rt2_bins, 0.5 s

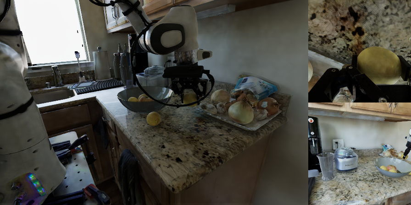R 558 -68 102, 19 2 -98, -43 90 -7, 64. Camera 105 -472 333, 51 78 -36, 82 -57 -5

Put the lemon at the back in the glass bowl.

0 129 126 127 127 128 128 186
